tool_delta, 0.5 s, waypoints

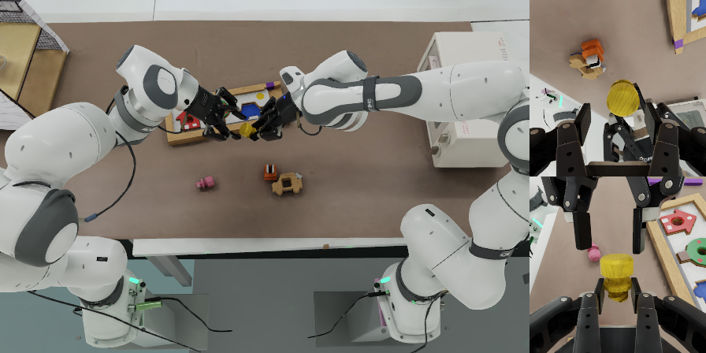R -31 1051 615, -71 69 -15, -3 19 98, 33. L -71 1019 611, 70 70 -10, 24 -10 96, 58. Camera 1200, 0 91 42, 100 0 0

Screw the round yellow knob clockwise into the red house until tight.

R500500500500500500467 L502507520501499501499
